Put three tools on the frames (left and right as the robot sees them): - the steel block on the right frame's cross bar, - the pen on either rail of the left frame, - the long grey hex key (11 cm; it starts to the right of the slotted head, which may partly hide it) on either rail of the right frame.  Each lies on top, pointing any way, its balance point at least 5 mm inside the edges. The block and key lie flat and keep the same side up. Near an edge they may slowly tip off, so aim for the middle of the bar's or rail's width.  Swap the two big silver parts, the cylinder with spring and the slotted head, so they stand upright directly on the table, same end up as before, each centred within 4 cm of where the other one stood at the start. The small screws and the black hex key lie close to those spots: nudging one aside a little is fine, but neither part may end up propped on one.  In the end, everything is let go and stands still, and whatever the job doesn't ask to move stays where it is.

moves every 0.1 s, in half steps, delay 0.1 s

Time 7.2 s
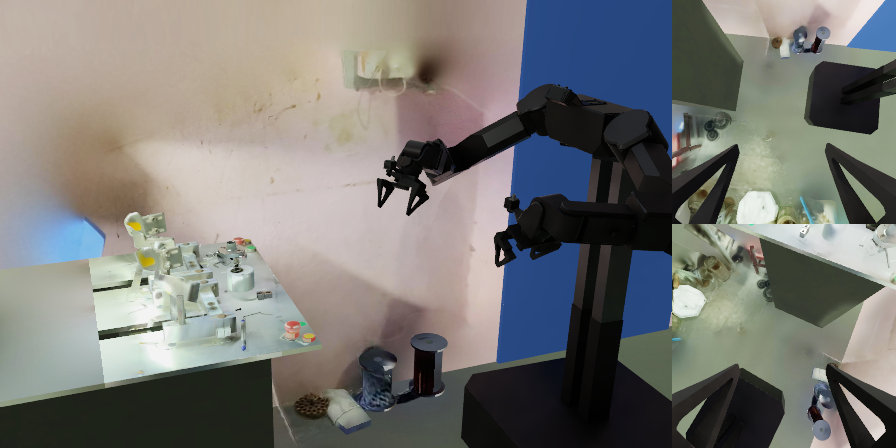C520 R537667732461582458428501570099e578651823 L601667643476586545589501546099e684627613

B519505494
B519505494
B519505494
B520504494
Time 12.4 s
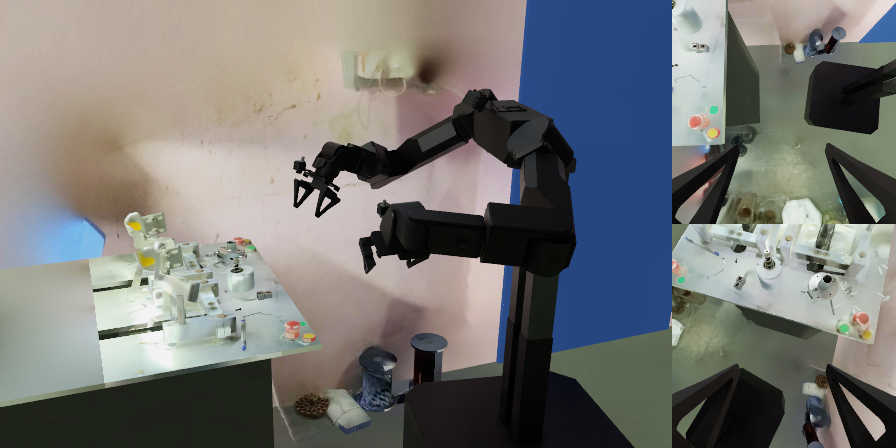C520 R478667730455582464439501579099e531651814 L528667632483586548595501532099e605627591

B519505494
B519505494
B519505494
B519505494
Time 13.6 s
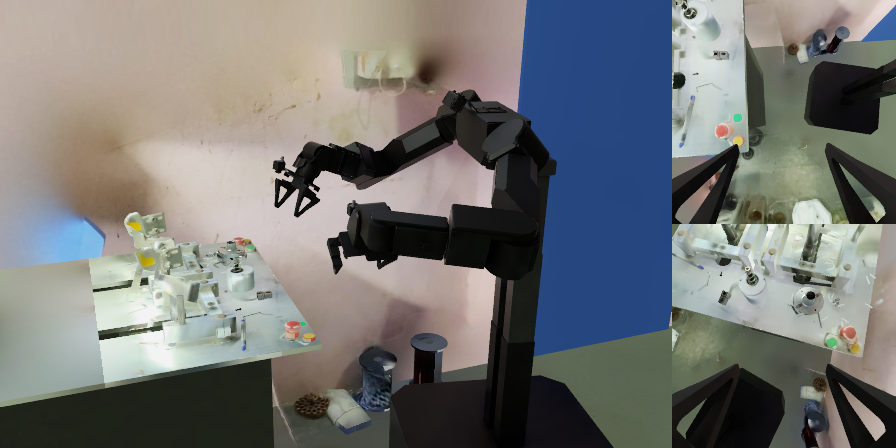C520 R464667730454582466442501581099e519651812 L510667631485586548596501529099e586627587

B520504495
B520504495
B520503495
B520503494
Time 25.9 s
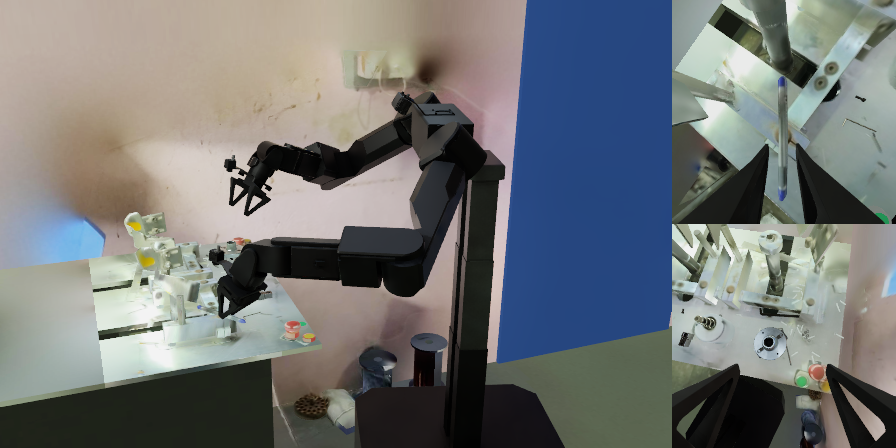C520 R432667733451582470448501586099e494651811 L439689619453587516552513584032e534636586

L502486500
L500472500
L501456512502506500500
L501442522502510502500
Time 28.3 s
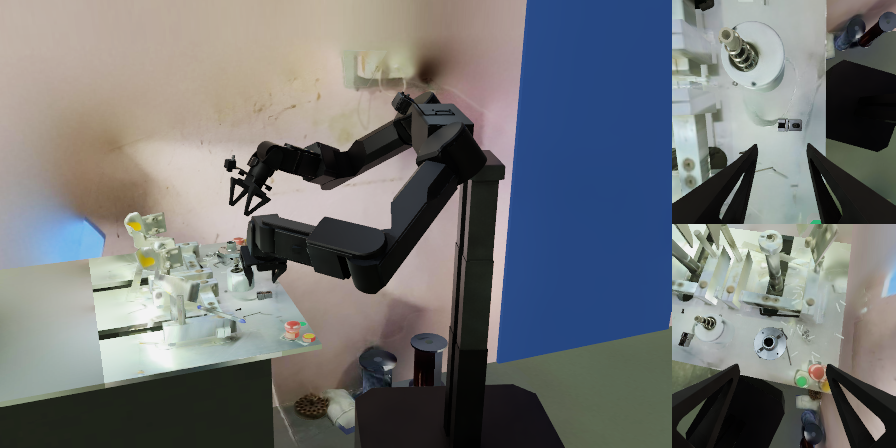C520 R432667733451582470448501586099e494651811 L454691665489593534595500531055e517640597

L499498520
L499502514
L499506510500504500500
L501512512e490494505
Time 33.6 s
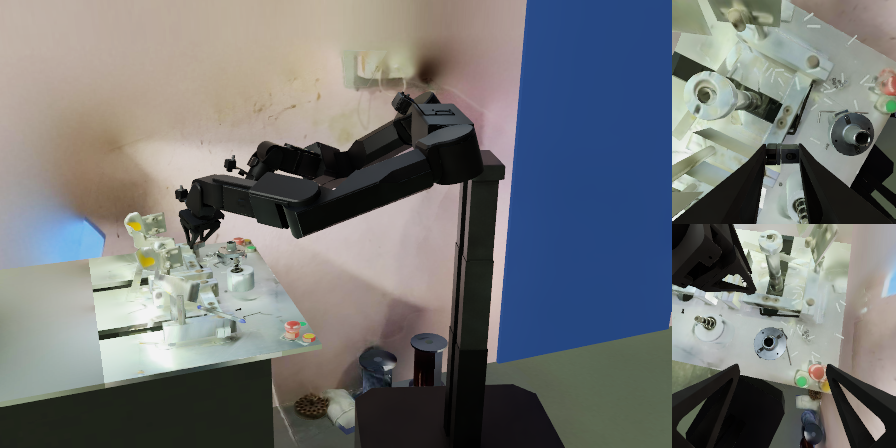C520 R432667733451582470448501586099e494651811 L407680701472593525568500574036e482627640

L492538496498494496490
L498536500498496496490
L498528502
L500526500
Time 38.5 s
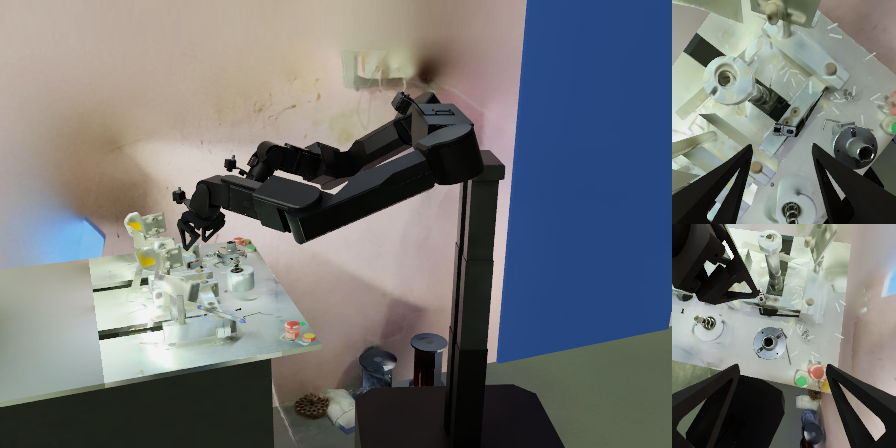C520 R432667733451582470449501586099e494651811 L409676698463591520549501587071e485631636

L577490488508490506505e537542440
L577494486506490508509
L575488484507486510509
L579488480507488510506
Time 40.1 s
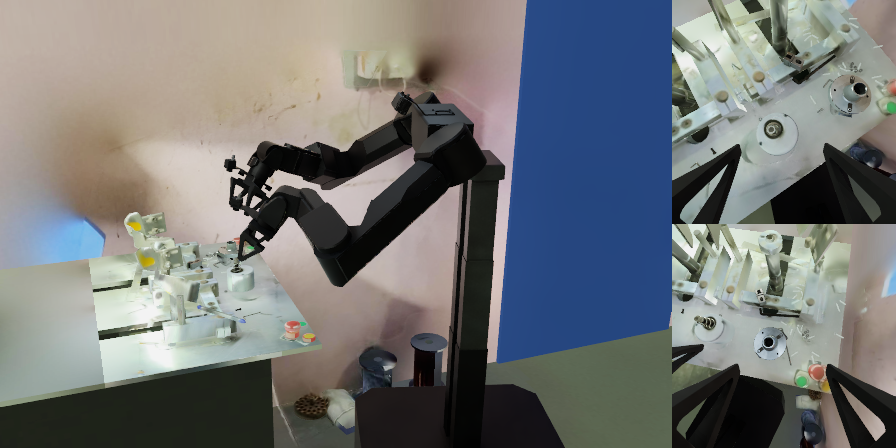C520 R432667733451582470448501586099e494651811 L442680688444582511519499598094e500645617

L506516492
L506520492500498500500
L502516492
L504510492
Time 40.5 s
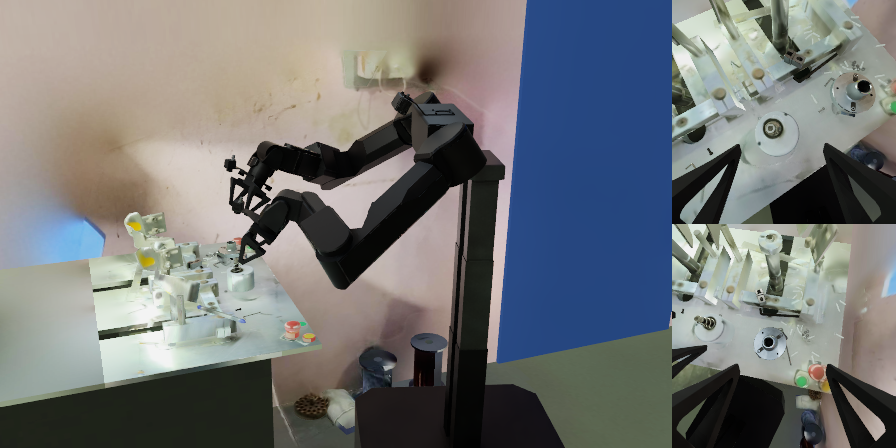C520 R432667733451582470448501586099e494651811 L443683688443581511518499598094e501647617

L502504494
L502502494
L502502494
L502502494
L502500494
L502500494
L502502494
L502502494
L502502494
L502502494
L502502494
L502502494
L500502494
hold
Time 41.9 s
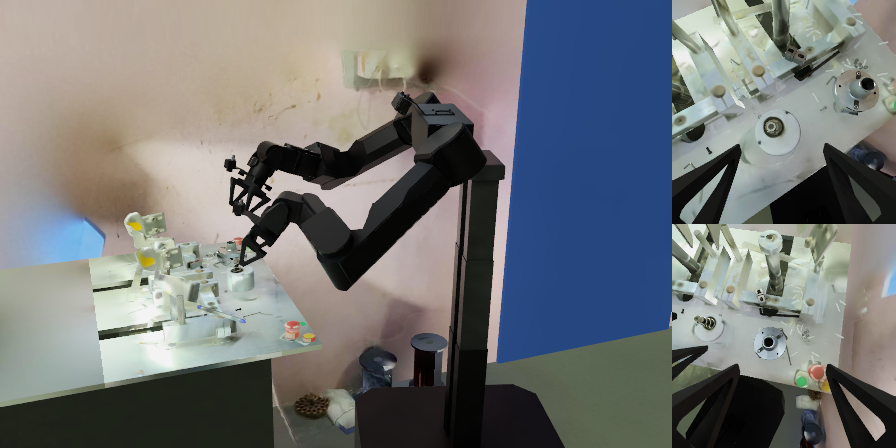C520 R432667733451582470448501586099e494651811 L443683687443581511518499598094e501647617

hold
hold
L494510498
L488522495
L480538493
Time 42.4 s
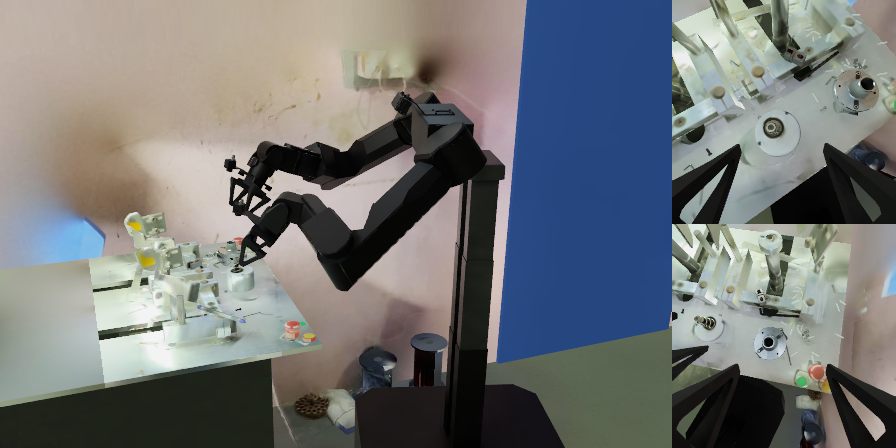C520 R432667733451582470448501586099e493650811 L442685687442581512520500598094e502648616

Re491470512 L472548491
Re489464513 L470546494
R500498508506500502500 L472544499
L478534509
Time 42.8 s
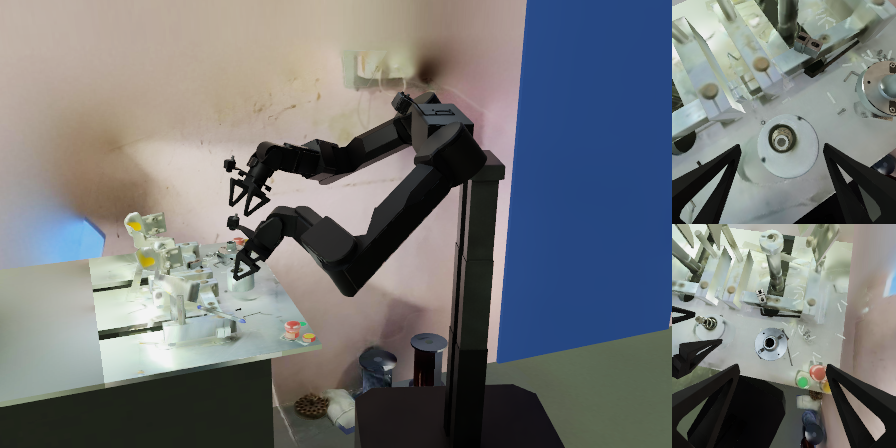C520 R431667733451582470449501586099e492647812 L438694684443581510518501598094e504652617

R506504498 L483528511
R504502498e496482508 L488512507502498500461
R504502498e496482508 L492502508502498498461
R504498504 L493496510502498500474
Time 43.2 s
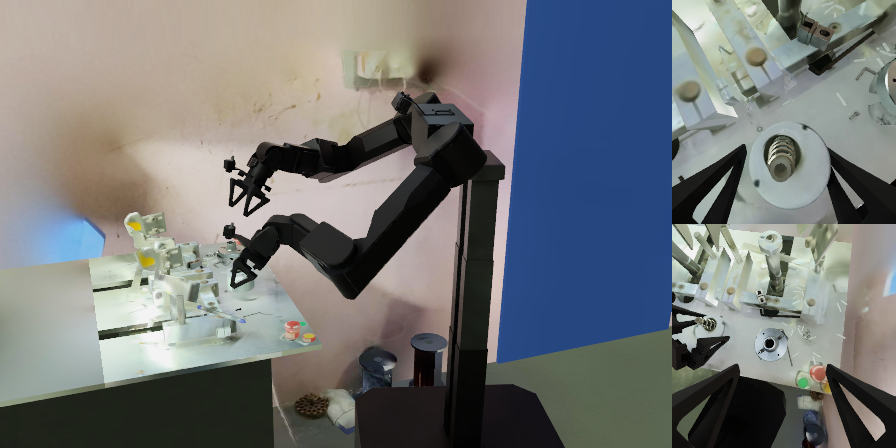C520 R432668732451582469449502586099e492646812 L436698685443582510518501598074e504654618

R502496502 L494494508502498500489
L494496508502500500489
L494496508502500500489
L496480506
L498464506
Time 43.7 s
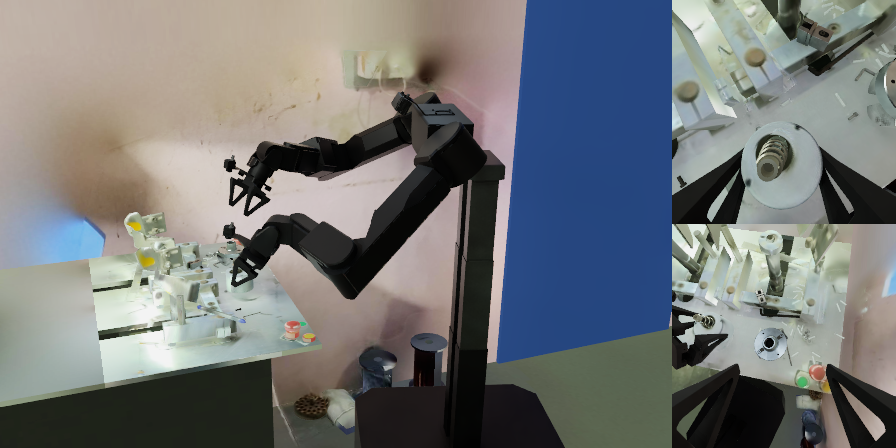C520 R432667733451582470449501586099e492645813 L436698685443582510518501598067e503654619

L502446502
Re496478508 L500428500
R498506494502506498492e488478495 L503424480501504510490
R497510490504510496492 L508430458501502510490e525478453
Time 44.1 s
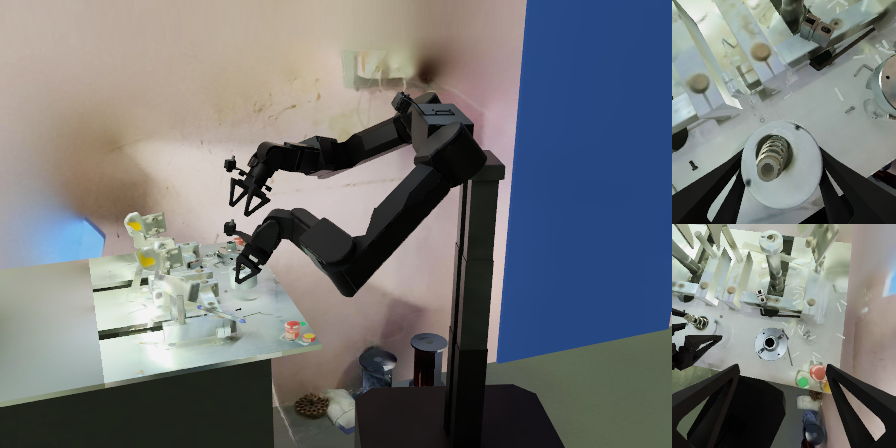C520 R432667733451582470450501587098e491643813 L439694684447584509517500599067e504652617

R495520474502516494481 L523456443504500506490e543490442
R494528460503518490485 L525466441506500508490
R494526462502512490493e468486452 L522476457504502504490
R489524469504518492485e468476454 L518472459504502506490
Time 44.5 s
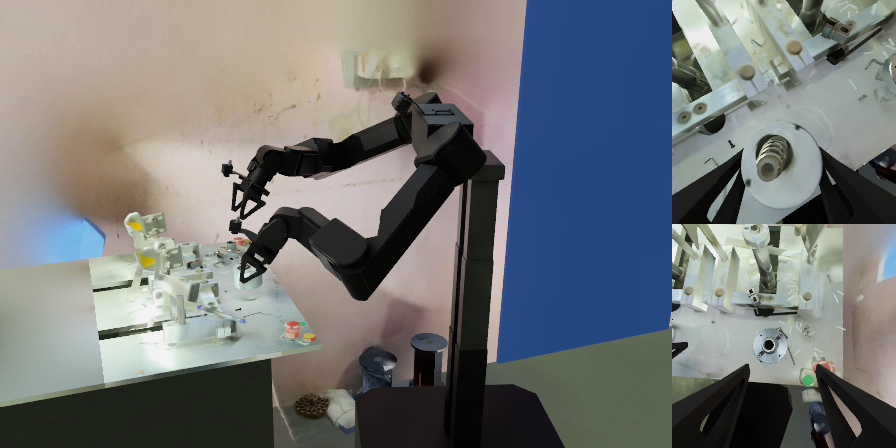C520 R432671728452585478461502592076e487642806 L445691670447584508516501599067e512648606

R485522475506522492485 L518468457504502508490
R488524469504516492492 L520472459504500506490
R493528472502510492491 L514474461504500506490
R491524486502510496491e485486471 L509472472504502508490
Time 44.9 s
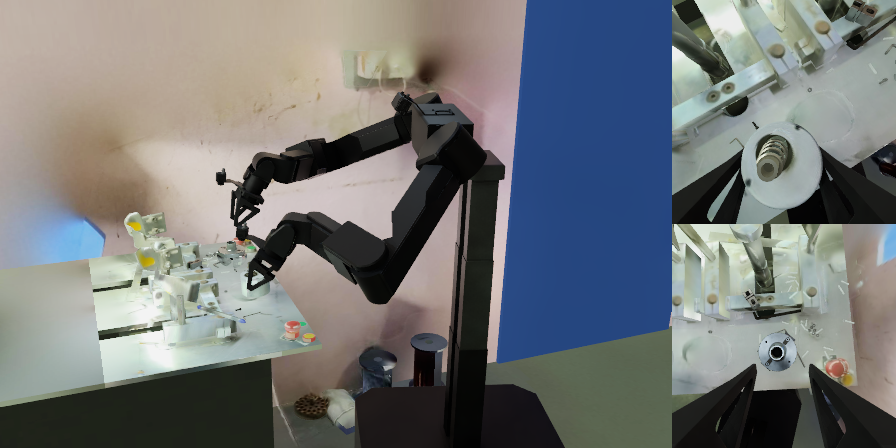C520 R430675724454587486472501596056e482639798 L450690661446584508516501599067e520646598

R490522491502510496495e485480477 L509472474504502508490
R493514490504506496500 L507474480504500506490
R495512488500506498500 L503474486504500506490
R497516488 L498472492504502506490
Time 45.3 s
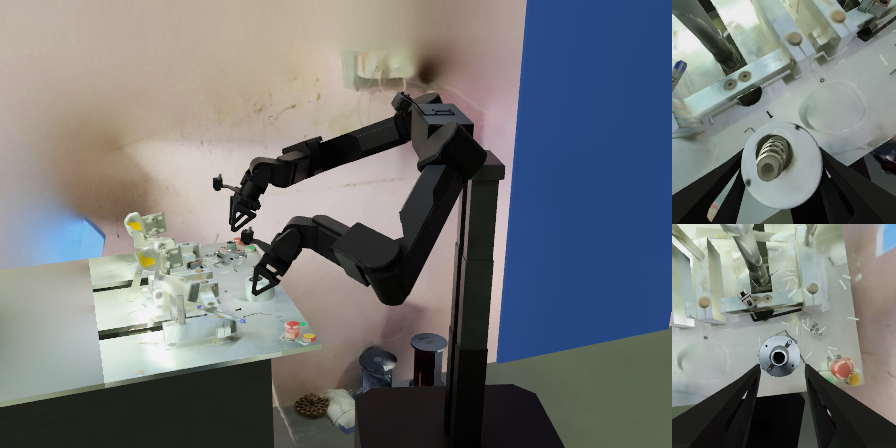C520 R428677723454588489477500597051e480637795 L453690655446584508516500599067e526645594

R498518494e495494490 L498472492502502508490
R498518494e495490490 L497474490502500508490e517500491
R496514498502502498500 L500476492504500506490e517502491
R492506500 L496474492504500506490
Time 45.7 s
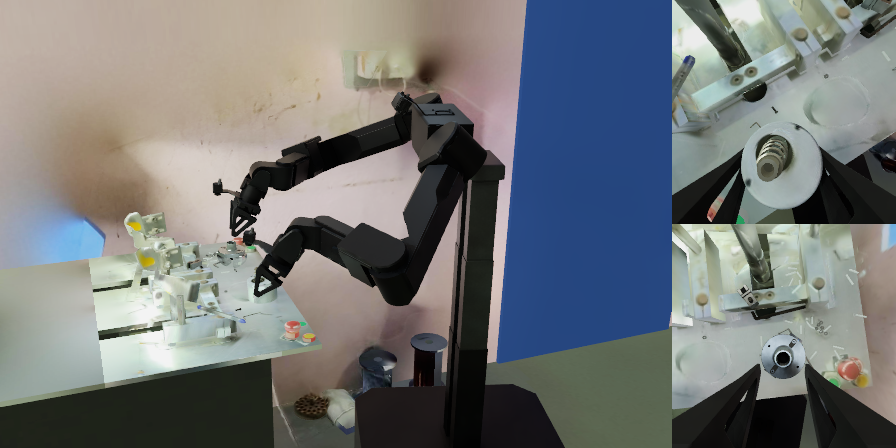C520 R428679722454588489478501598051e479637794 L455690653446584509516500599067e529644592

R496510496 L496474494502502508490
R500508494 L490470499502500508490
R500508494 L492476506504500506490
R500508494 L491476510504502506490
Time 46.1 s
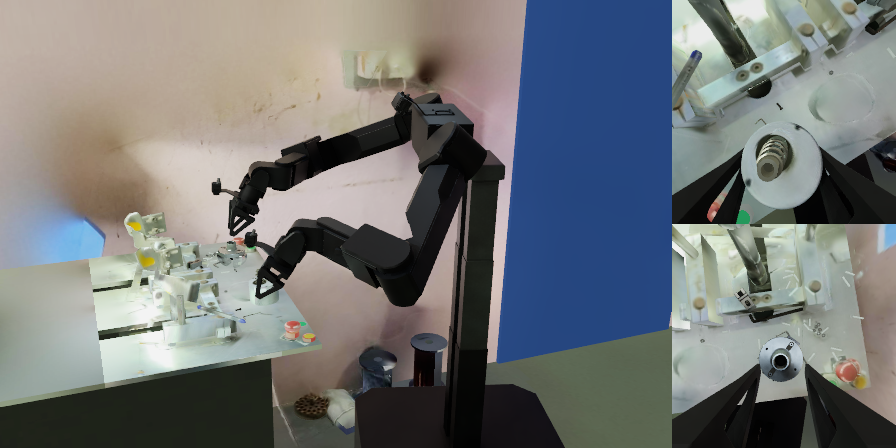C520 R428680722454588490479500598051e479636794 L455690651446584508516501599067e530644591

R502508494 L490474507504502508490
R502508494 L490474507504502506490
R502508492 L490474507504502506490
R502508492 L490474505502500506490
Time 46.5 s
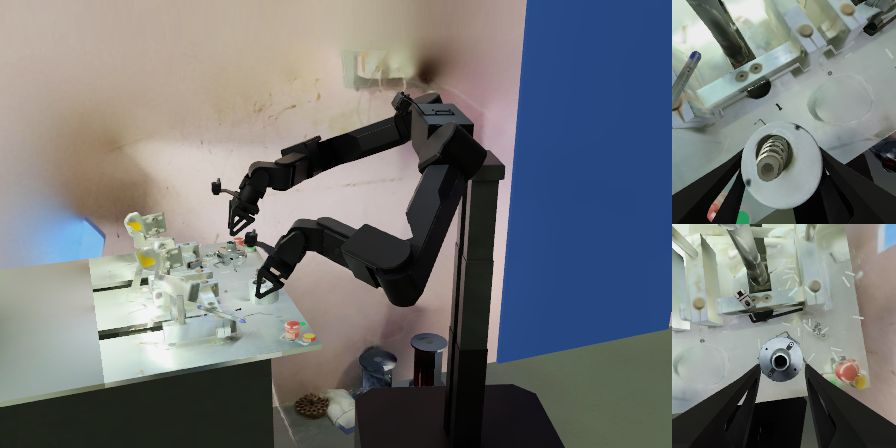C520 R428680722454588490479500598051e479636794 L455690651446584509517500599067e530644591

R502508492 L490474505502500506490
R502508494 L490474507504502506490
R500508494 L490474507504502508490
R500506496 L488474505502500508490
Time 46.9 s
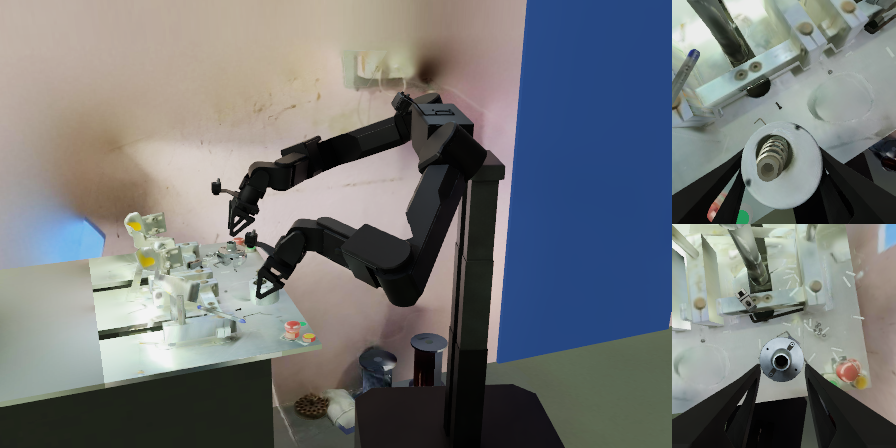C520 R428680722454588490479500598051e479636793 L455690651446584509517500599067e530644591

R500506498 L490474505502500506490
R502506496 L490474507504502506490
R502506496 L490474507504502508490
R502506496 L488474505502500508490
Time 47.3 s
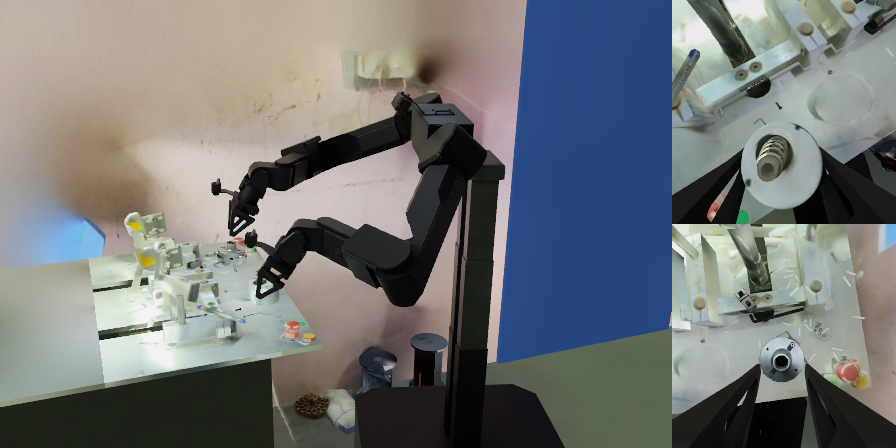C520 R428680722454588490479500598051e479636793 L455690651446584509517500599067e530644591

R500506496 L490476505502500506490
R500506496 L492476508502502506490
R500504498 L490474507504502506490
L490474507504502506490
L490474505502500508490
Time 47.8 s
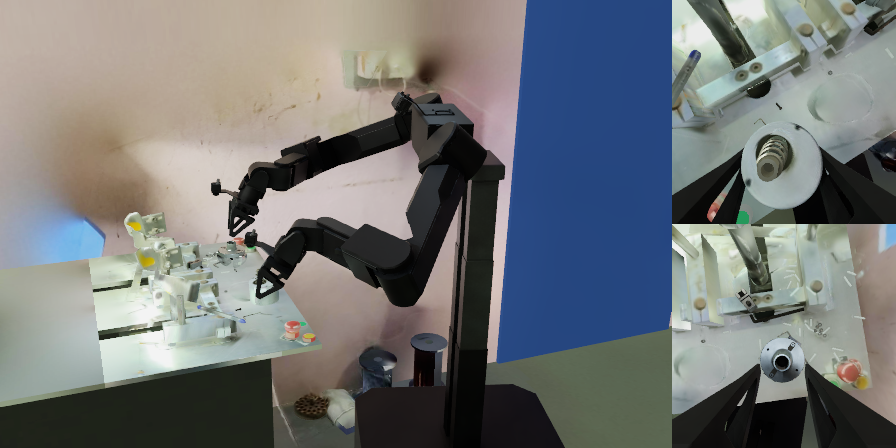C520 R428680722454588490479501598051e479637793 L455690651446584509517500599067e530644591

L488474505502500508490
L490476507502502506490
L490476507502502506490
L490476507502502506490
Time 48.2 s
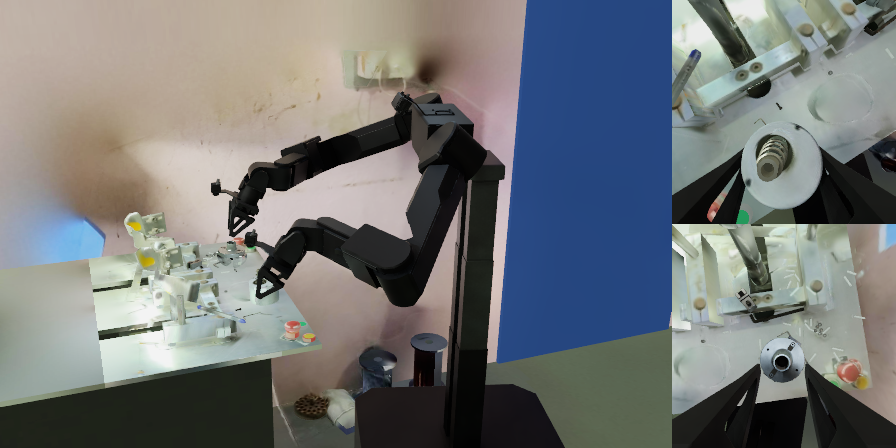C520 R428680722454588490479501598051e479637793 L456690651446584509516500599067e530644591

R498512496 L490474507502502508490
R494526496 L490474507502502508490
R498542496 L490476507502502508490
R504554500 L490476507502502508490
R506544502502502496496 L490476507502502506490
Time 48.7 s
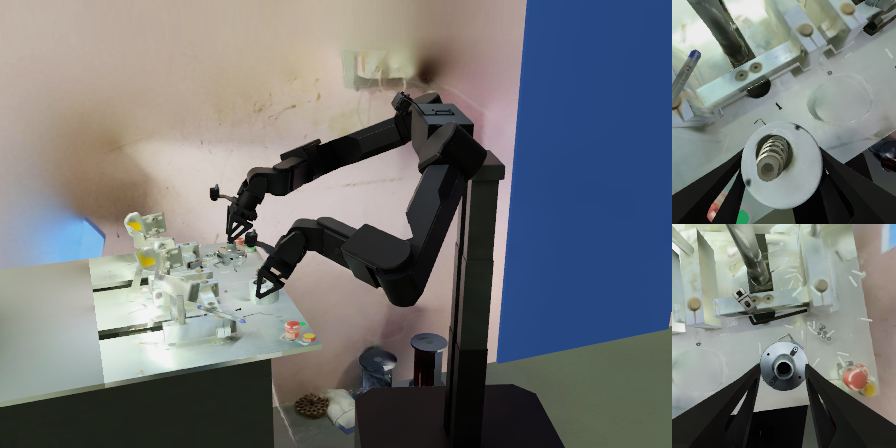C520 R426684721454588490478500598051e480639792 L455690651446584509516500599067e530644591

R504532502 L490476505502500506490
R502514500500500500463 L490476505502500506490
R502508500500500498466 L490476507502502508490
R504508502500500498480 L490476507502502508490
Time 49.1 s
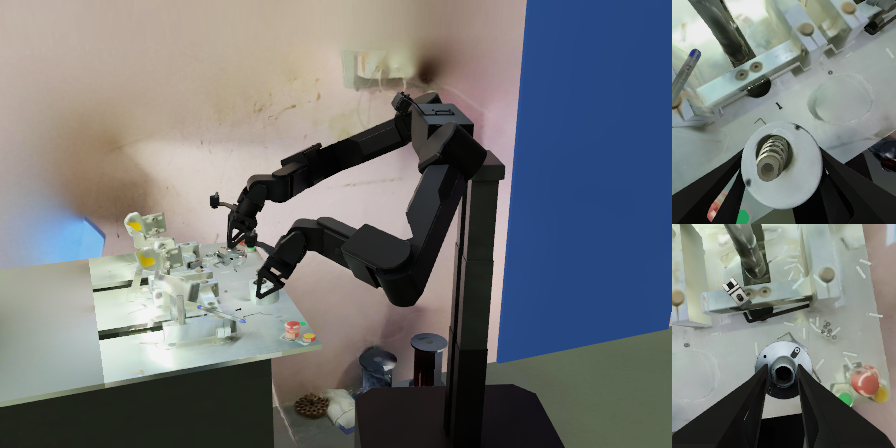C520 R426689721454588490479500598029e480642791 L456690651447584509516500599067e530644591

R502506502500500500489 L490476507502502506490
R504506502500500498489 L490476507502502506490
R504506502500500498488 L490476507502502508490
R502486500 L488476507502502508490
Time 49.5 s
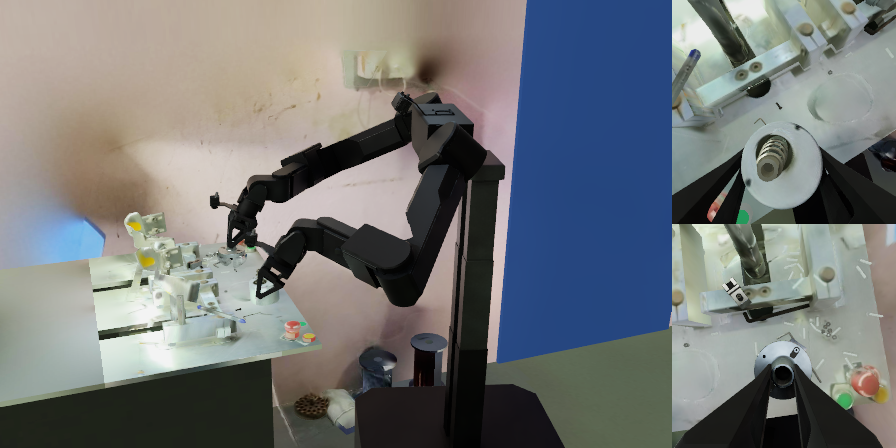C520 R426689721454588490479500598025e480642791 L456690651446584509516500599067e530644591

R502466502 L490476507502502506490
R504446492500494500490 L490476505502502506490
R501424484500486504490 L490476505502500506490
R500418462498474508490 L490476505502500506490
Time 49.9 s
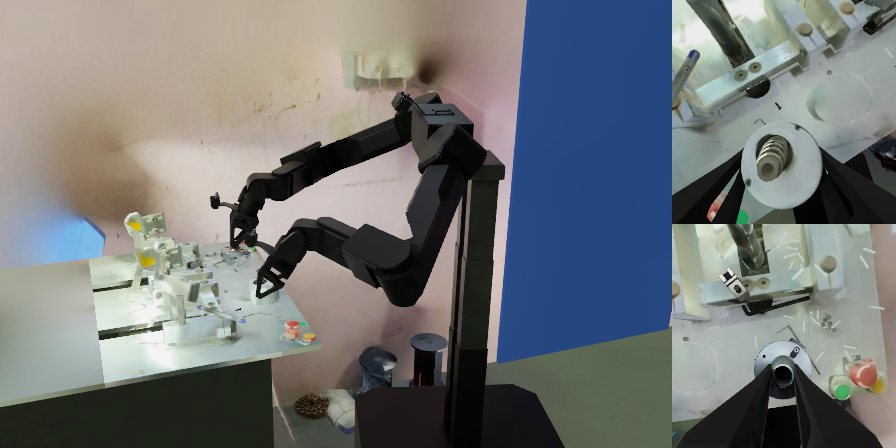C520 R429687721460591491478500598025e480640791 L456690651447584509517500599067e530644591

R499422446495468512490 L490476507504502508490
R507448440495464510490 L488476507502502508490
R516466433496460506490 L490476505502500506490
R518468423496458506490 L490476505502502506490
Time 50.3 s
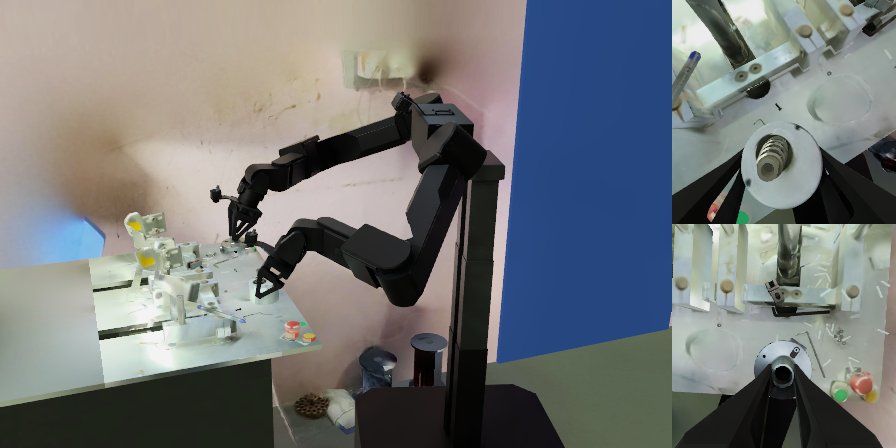C520 R431681713462591482457500590025e478635790 L455690651446584509517500599067e530644591

R514466423496460508490 L490476507502502506490
R508466430498462508490 L490476505502500506490
R505468436498462508490 L490476505502500506490
R501476440498468506490 L488474507502502508490
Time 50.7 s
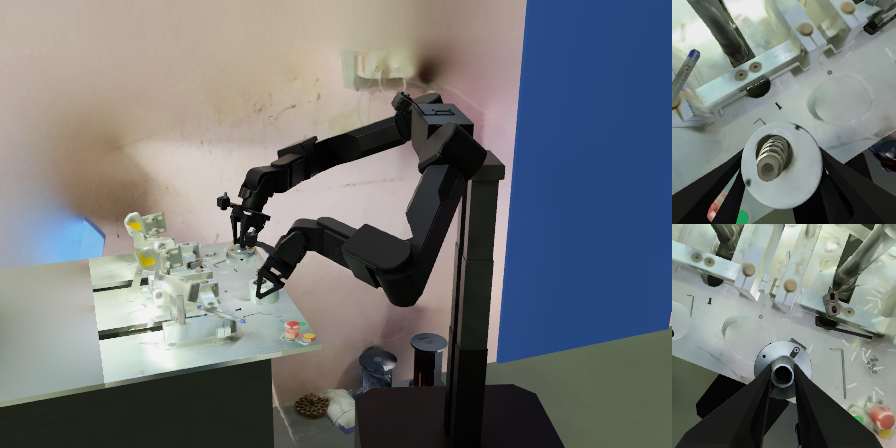C520 R437680698469590470432501573025e477635785 L456690651447584509516500599067e530644591

R501482444498472506490 L488474507502502508490
R496496458498480506490 L488474507502502508490
R491506472498488506490 L488474507502502508490
R489512487498496504490 L488474507502502508490
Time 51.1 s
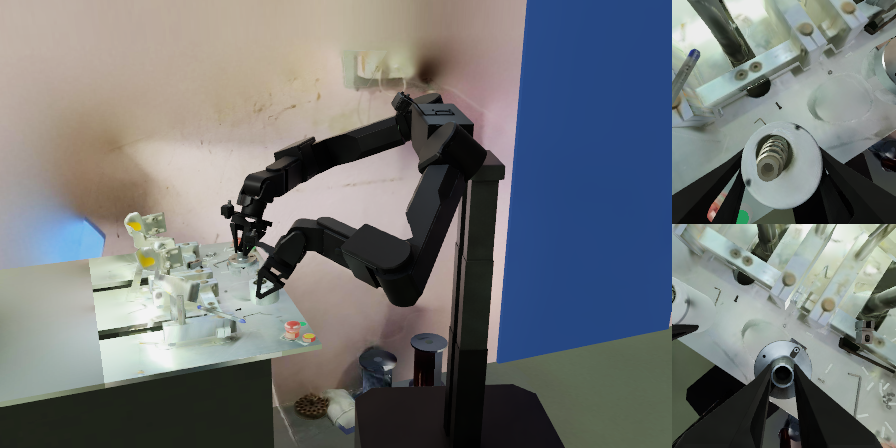C520 R438683688475590464419501559025e476635780 L456690651447584509516500599067e530644591

R492520494 L488474507502502508490
R496522496 L490476507502502508490
R498518494 L490476505502500506490
R497506490 L490480503
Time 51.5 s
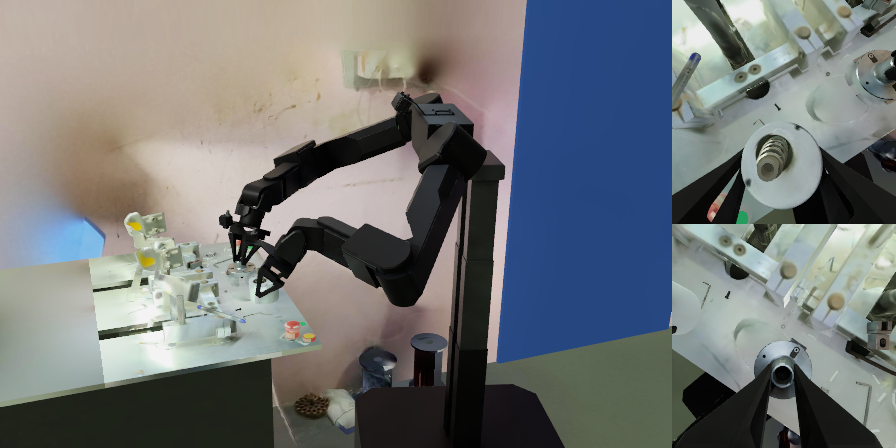C520 R437688689475590464420501559025e476636779 L455689652446583509517500599067e530644591

R500508492 L490482503
R500506496500498502526 L492484504
R500502498500500502526 L492484504
R500498500500500502519 L492484504
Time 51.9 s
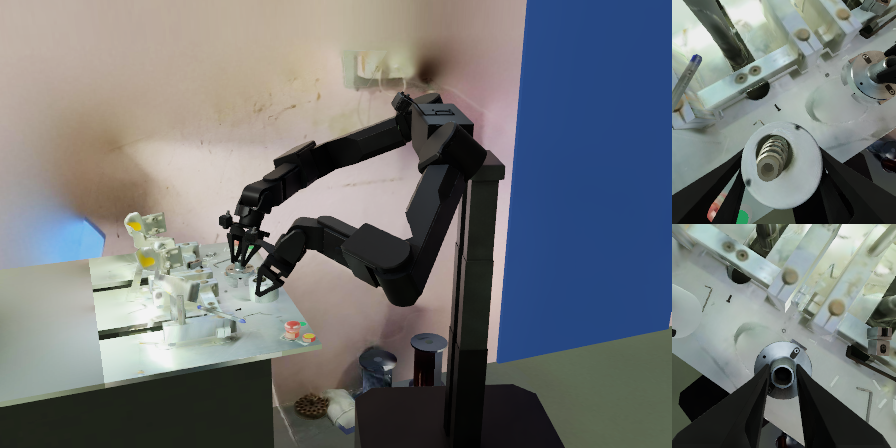C520 R437689687474589463419500559039e476637778 L455689652445583509517500599067e530644591

L492484504
R502482500 L492484504
R500466500 L492488504
R497454514498500502500 L496492502
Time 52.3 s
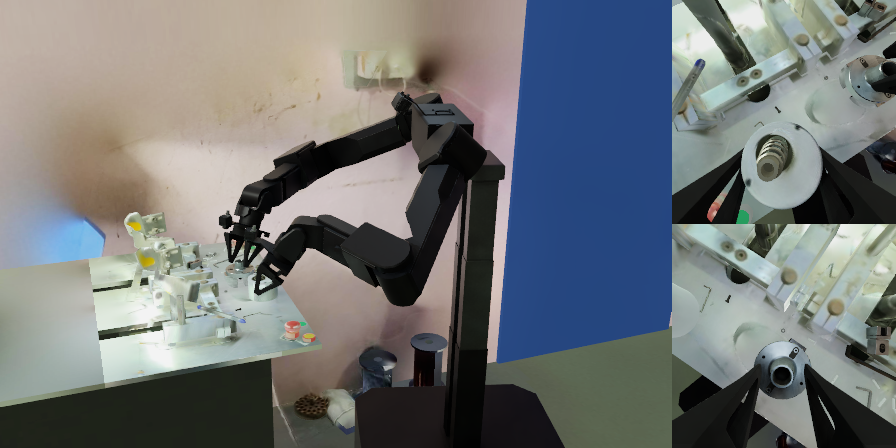C520 R437689688474589464419500559049e476636778 L455687652444583509517500599067e530644591

R491440528496502504500
R483458555496506506492
R476484577498510504492
R482500575498508502500e519516563
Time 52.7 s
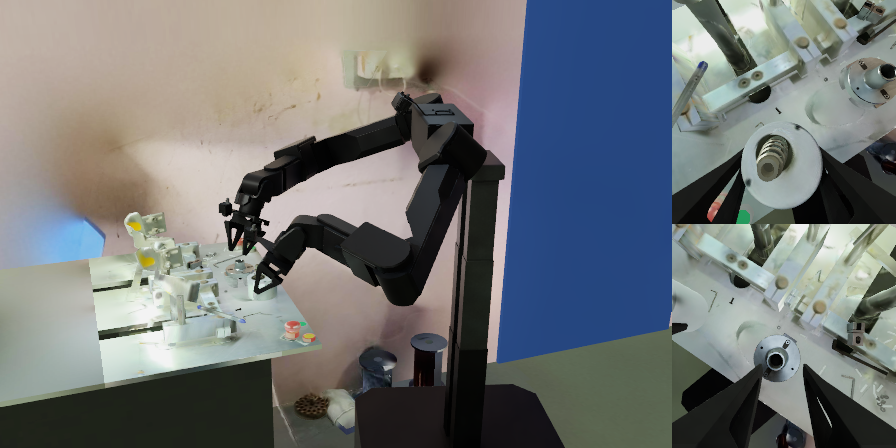C520 R435682695471589464421500562041e477634785 L454687652444582509517500599067e530644591

R484504567496508504494e523522559
R492514566496508502494
R492522576498508500500
R491510556498506502500
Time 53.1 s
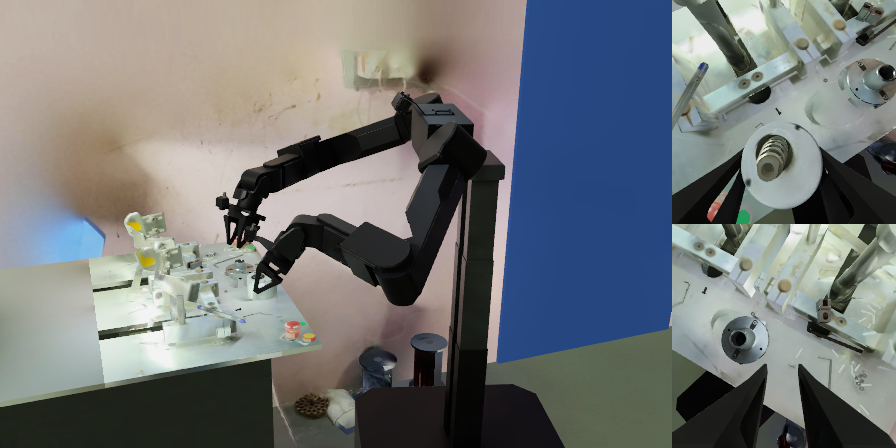C520 R431683707468587463424500566035e480636794 L454687652444582509517500599067e530643591

R491510556498506502494
R493514558498506502494
R490518568498508502500
R491514560498506502500
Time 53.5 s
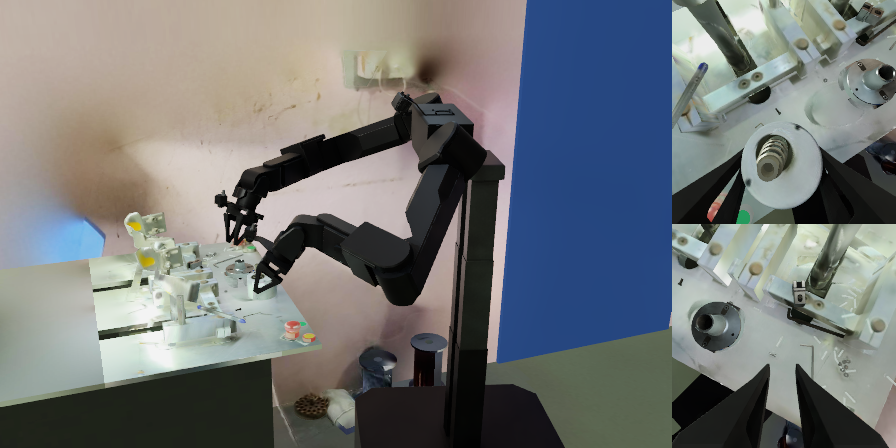C520 R428686719465586464428500570029e483638803 L454687652444582509517500599067e530643591

R494514546498504502495e522518531
R494516534498504502495e519520521
R496522532
R494518536500506500500
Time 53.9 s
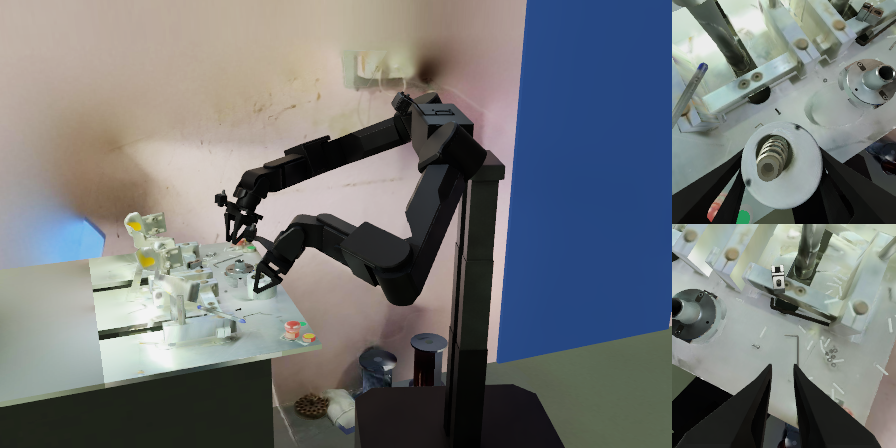C520 R427688724463585463429500570024e486639808 L454687652444582509517500599067e530643591

R490512536502506500500
R493512528
R495514522500504500500
R495518520
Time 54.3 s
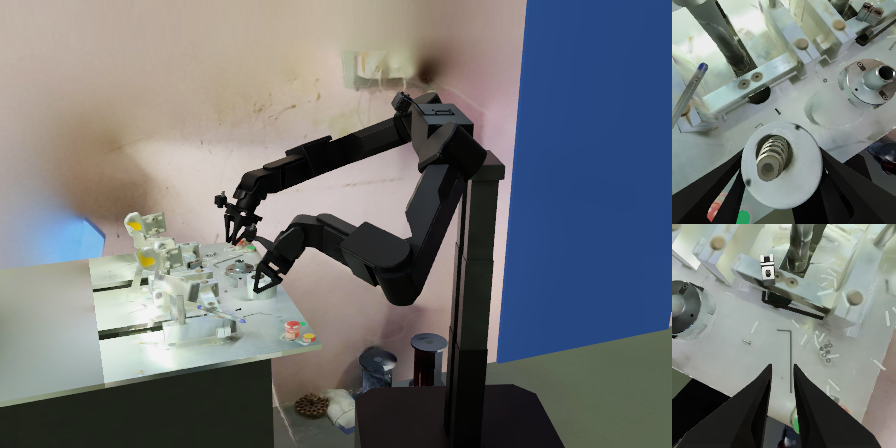C520 R426690728463585463430500571024e488640809 L454687652444582509517500599067e530643591

R497522522
R495520522
R495514518
R497510516
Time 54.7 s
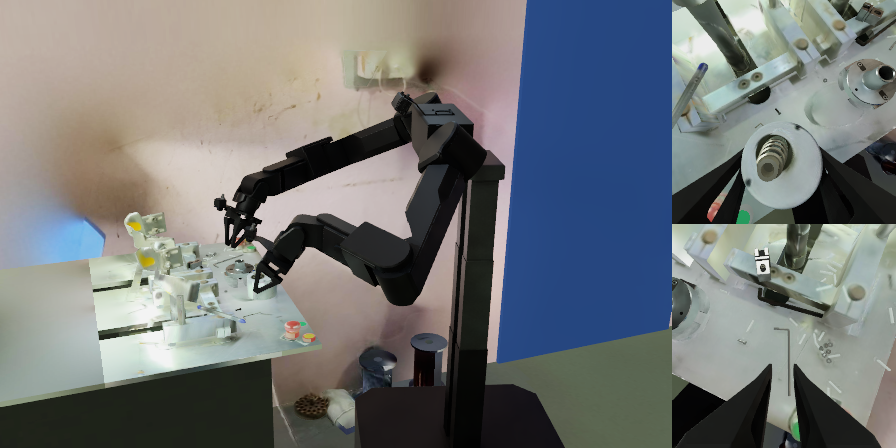C520 R425693729463585463431501572024e488641810 L454687652444582509517500599067e530643591

R499508514
R499506512
R499506512
R499504510
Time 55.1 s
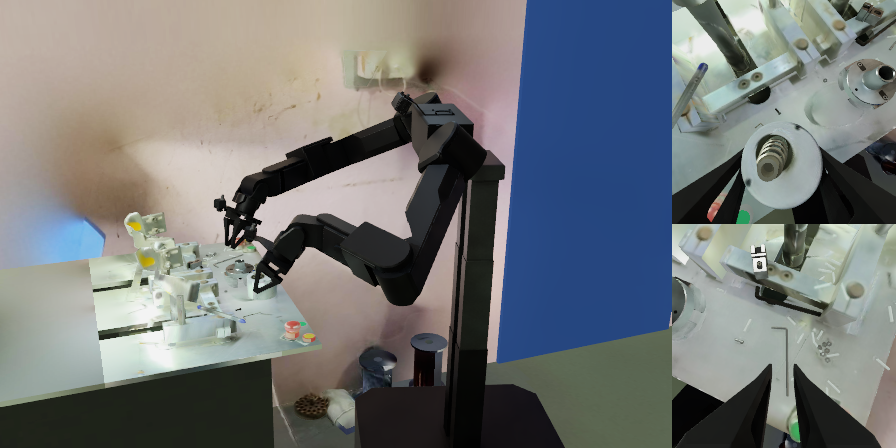C520 R425693729462585463431501572024e488641810 L454687652444582509517500599067e530643591

R499504510
R499504510
R500502508
R500502504
R500500504
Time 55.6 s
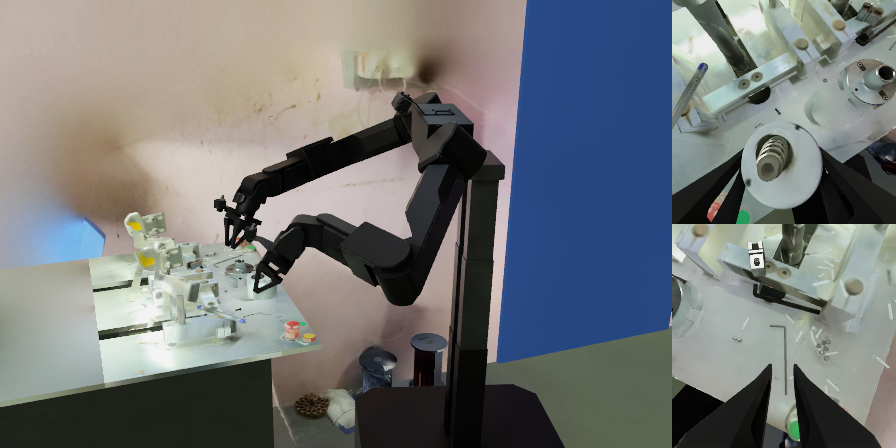C520 R425694730462585464431500572024e489641810 L454687652444582509517500599067e530643591

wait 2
R498512502
R494522502
R496536502500498500500
R498542500
R504542500
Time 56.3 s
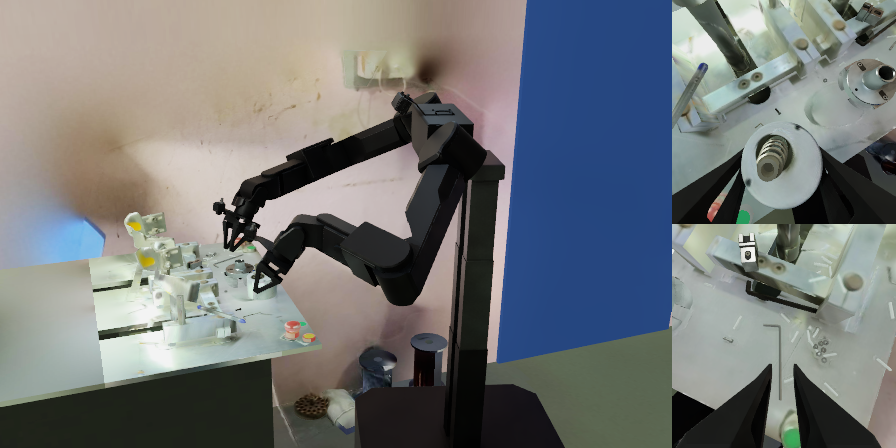C520 R423698732461584463431500573024e489643810 L454687652444582509517500599067e530643591

R508538494
R513532489
R513526489
R509516490502498498476
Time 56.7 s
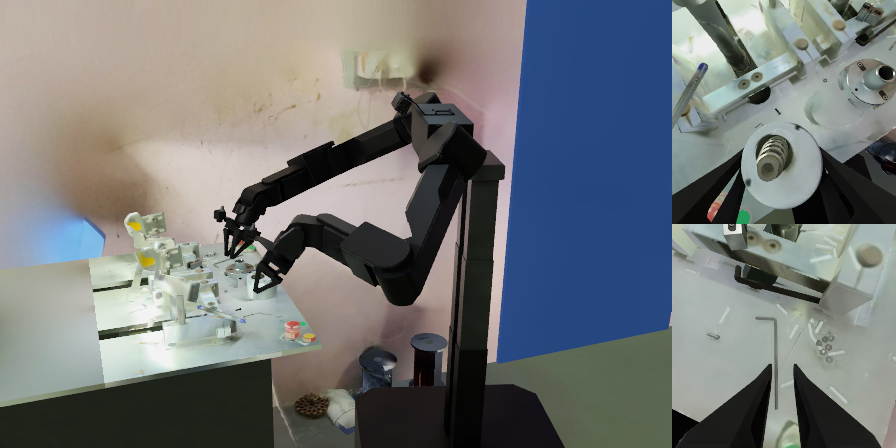C520 R424702732461584463432500573024e490645810 L454687652444582509517500599067e530643591

R508514492502498496476
R508514494502498498489
R506514496
R506514496
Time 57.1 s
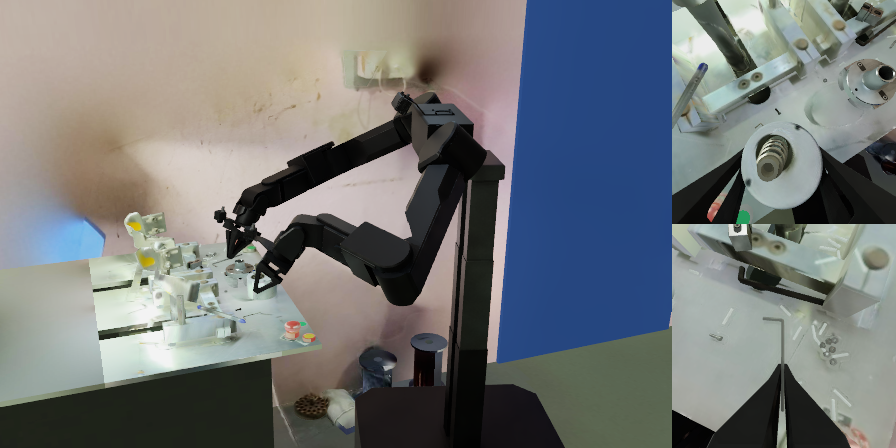C520 R424702732461584463431500572003e490645809 L454687652444582509517500599067e530643591

R506514498
R500488496
R492464496
R478434493500508500497
R464412490496516504497
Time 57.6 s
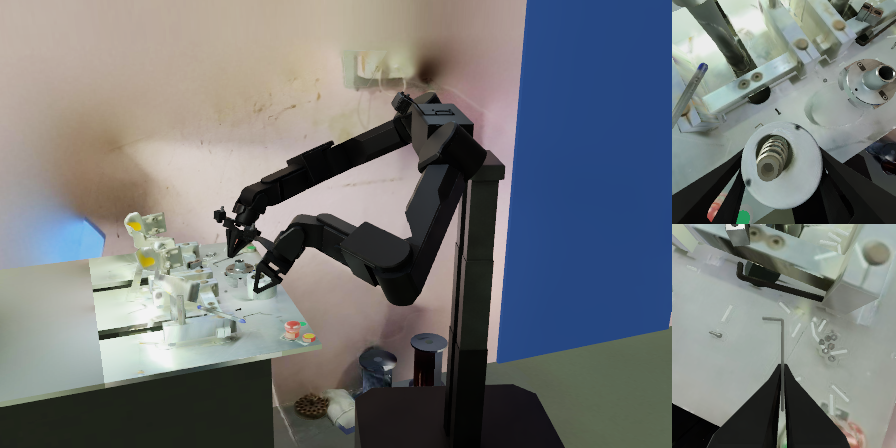C520 R424702733463586466433500574003e489644809 L454687652444582509517500599067e530643591

R447394479494522508497e481480479
R433394475493526512497e474482465
R430424468491526510497
R431452484496524508497
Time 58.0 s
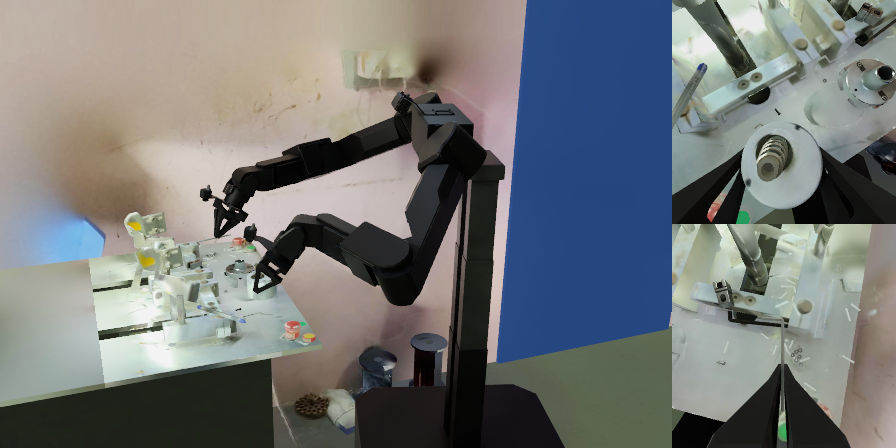C520 R414686733454584472447500585003e486641806 L454687652444582510517500599067e530643591

R436470497498522506497
R460480498498514502497
R466486494498510504497
R466492492498508504497
